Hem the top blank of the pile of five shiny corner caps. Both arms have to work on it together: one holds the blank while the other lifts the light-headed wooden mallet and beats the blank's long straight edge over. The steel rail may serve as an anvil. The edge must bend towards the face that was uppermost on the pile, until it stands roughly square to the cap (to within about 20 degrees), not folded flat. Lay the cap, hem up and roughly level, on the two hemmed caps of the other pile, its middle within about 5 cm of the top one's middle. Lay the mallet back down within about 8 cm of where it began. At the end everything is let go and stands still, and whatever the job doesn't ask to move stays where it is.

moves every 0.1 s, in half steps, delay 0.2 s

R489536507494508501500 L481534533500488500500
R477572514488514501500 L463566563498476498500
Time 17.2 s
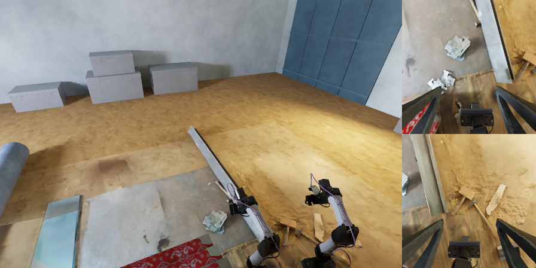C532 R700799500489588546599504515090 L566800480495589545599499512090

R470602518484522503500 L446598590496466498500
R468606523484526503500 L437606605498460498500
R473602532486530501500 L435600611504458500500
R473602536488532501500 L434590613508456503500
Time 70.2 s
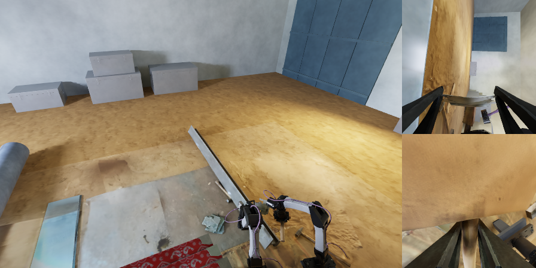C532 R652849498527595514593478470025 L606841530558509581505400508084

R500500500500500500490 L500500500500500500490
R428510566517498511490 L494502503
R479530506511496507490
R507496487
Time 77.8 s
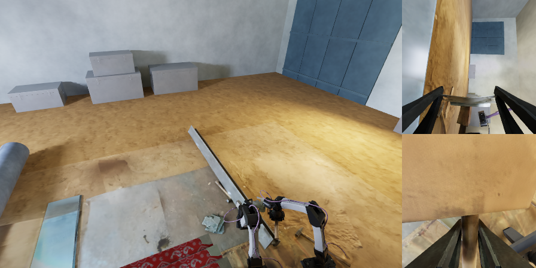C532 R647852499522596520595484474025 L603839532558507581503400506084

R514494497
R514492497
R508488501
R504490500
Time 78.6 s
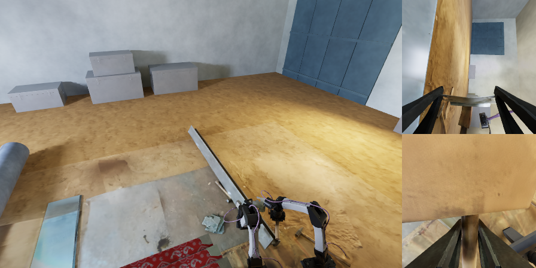C532 R648851499521596521595485474025 L603839532557507582504400506084

R504502502
hold
hold
hold
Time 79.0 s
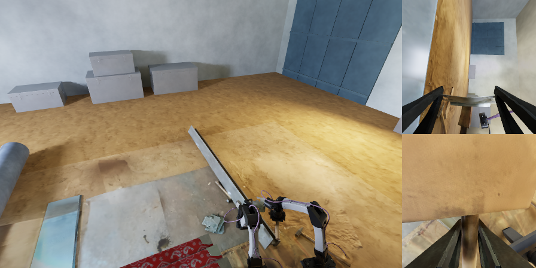C532 R649851499521595521595484474025 L603839532557507582504400506084

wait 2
R530484482 L514494495502508500490
R559468463498502500490 L527488490504518498490
R555468466 L525488490504516498490
R532472481 L521488492504514498490
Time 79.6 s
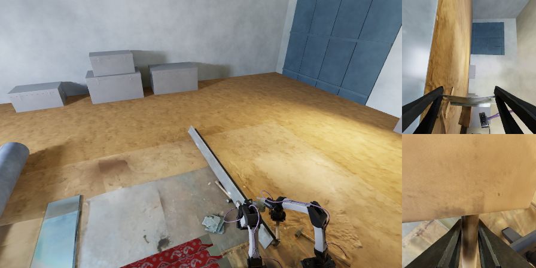C532 R651851498522595521595484474025 L603839532557507582504400506084

R439488531 L527490490504510500490
R366502569 L535490487504508500490
R454508520 L521490494504506500490
R583516443 L500488504
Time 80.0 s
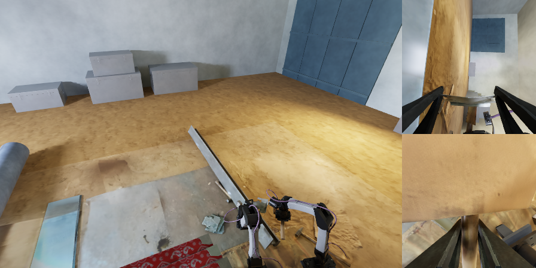C532 R654845497523595520595483472025 L606839531561507579503400506084

R527508460 L529482490506514499490
R394478547500500506490 L539482485506510499490
R417488553511500515490 L520484496506508499490
R547522466507498511490 L500484506504506498490
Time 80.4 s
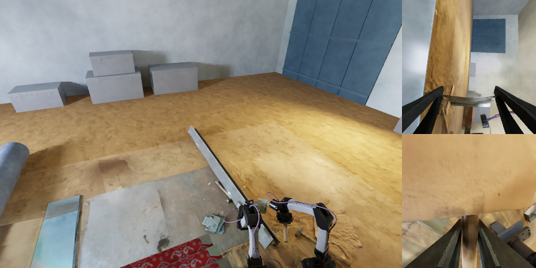C532 R658846494528595516593477472025 L606840530560507579504400507084

R524520458496496506490 L529480490506516500490
R394482541498498506490 L541482485506514500490
R415484557511498517490 L522484498504508500490
R547518466507498515490 L498484506504506500490
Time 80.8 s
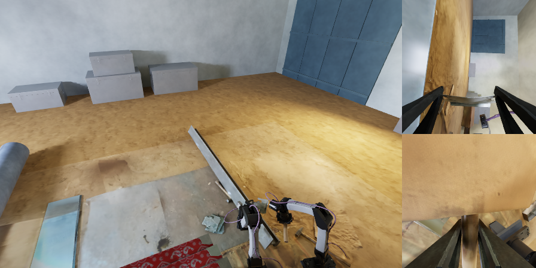C532 R658846494529594516593476473025 L606840530560507580503400507084

R525520460496496506490 L529480490506518500490
R396484540497500508490 L541480485506514500490
R413484555513500517490 L520482498506510500490
R547520466507498513490 L499480508506506500490
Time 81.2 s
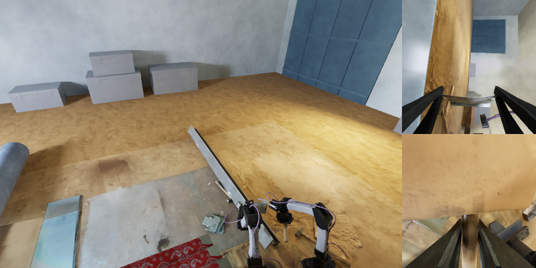C532 R658846494529594515593476473025 L606840530560508580503400507084

R526520458496496506490 L529478492506516500490
R396482542497500508490 L541480487506512499490
R415484555511498517490 L522482498506510499490
R547518464507498513490 L497482508506506499490
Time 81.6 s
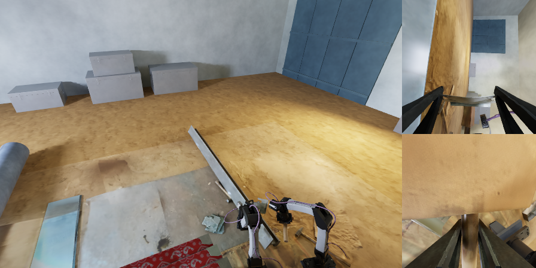C532 R658846494529594515593475472025 L606840530560508580504400507084

R614522409496496506490 L512480499506516500490
R571488442497500508490 L512480503506514500490
R487480515511498517490 L510484505504510500490
R468504517505496512490 L508486505504506500490
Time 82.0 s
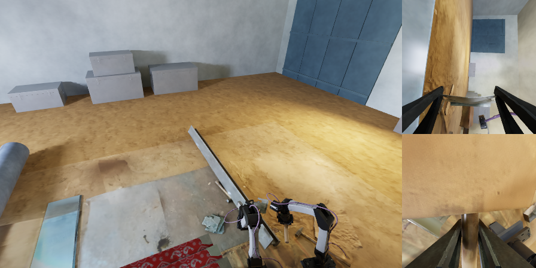C532 R664848490529594516593476472025 L606840530560507579503400506084

R475508508500496506490 L506488504504504500490
R480506502 L504488504
R482506501 L501488506
R486504501 L502490504
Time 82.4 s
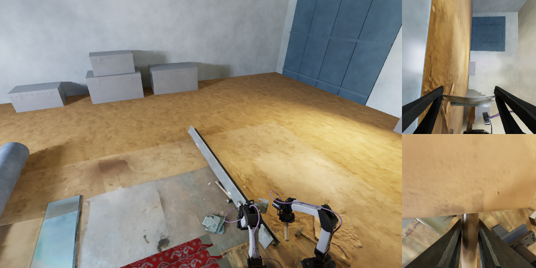C532 R663846492524595521594482471025 L606839530562507578503400506084

R490502499 L502494502
R496500500
hold
hold
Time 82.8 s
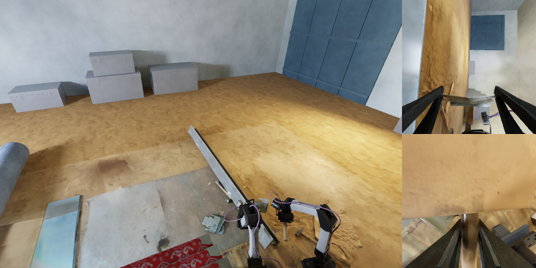C532 R661847492523595520595483472025 L607838531563506578504400504084

hold
R511512509498504502490 L468488475500490522490
R523522518496506502490 L436480451500480544490
R530534525494508501490 L410474428501472562490
R540540529492510501490 L392480425502466570490
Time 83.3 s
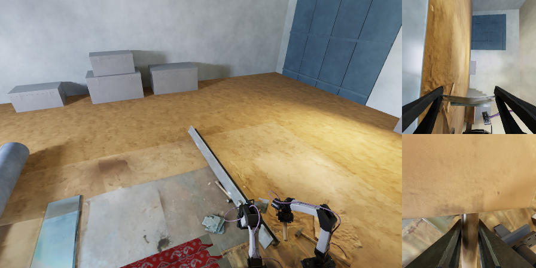C532 R660847493522596520595484472025 L606838529562509578508400505084

R540544525492508501490 L392518425494464576490
R538544521490508503490 L394554419486462575490
R539546519490508503490 L400572419474472576490
R539546519490508503490 L404570422465482577490
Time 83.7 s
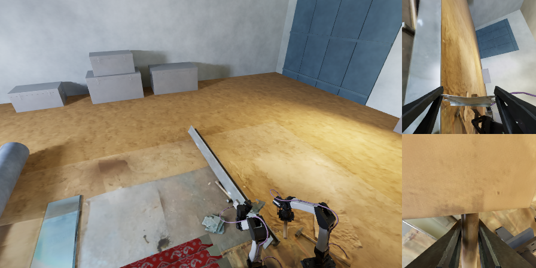C532 R665852498521596516593485467025 L591828519543519588539408501084

R539546519490506503490 L408564426459490579490
R539546517490506503490 L414564425454496576490
R537546517490506503490 L416556425452500576490
R537546517490508503490 L416548423452500576490
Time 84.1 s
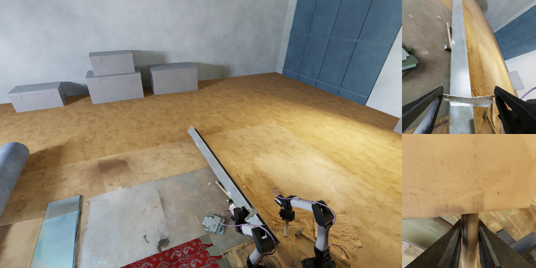C532 R671857503521597511592485463025 L577834508522541589569429515084

R533546517490508503490 L416544419451502578490
R531546517492508503490 L416540419451502578490
R525546518494508505490 L416540421446512568490
R522544520494508505490 L418538425439522557490
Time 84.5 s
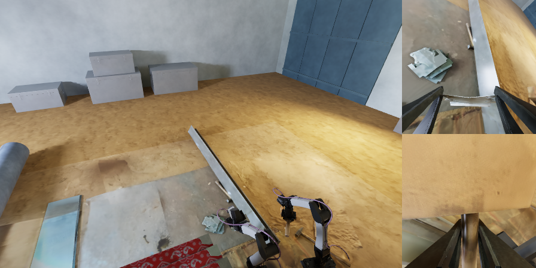C532 R676864506521598505590483460025 L565839499503562579589463526084

R516544519496506506490 L420536427434532549490
R515542515498504504490 L430544426428538542490
R511540511 L439554419425542536490
R509542509 L441556415423542534490
